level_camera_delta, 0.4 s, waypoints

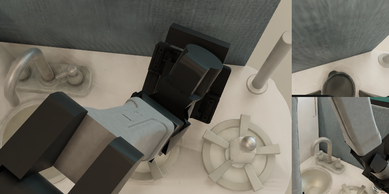R 66 788 274, 25 73 64, 93 1 -38, 74. Camera 823, 0 95 32, 100 0 0

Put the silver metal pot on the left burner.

R504506511502500499500
